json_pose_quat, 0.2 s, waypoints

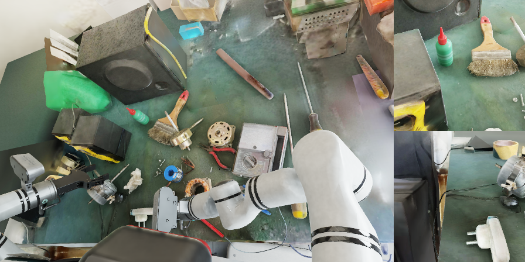R 146 217 44, -13 80 -59, 99 17 0, 34. L 235 419 147, 53 -21 -82, -37 -93 0, 64. Camera 145 -199 731, 32 43 -84, 15 -90 -40
{"right": {"position": [0.146, 0.217, 0.044], "rotation": [0.346, -0.575, -0.681, -0.293], "gripper": 0.034}, "left": {"position": [0.235, 0.419, 0.147], "rotation": [0.055, 0.938, -0.180, 0.293], "gripper": 0.064}}

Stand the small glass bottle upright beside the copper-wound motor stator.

{"right": {"rotation": [0.346, -0.574, -0.681, -0.294], "gripper": 0.000}}
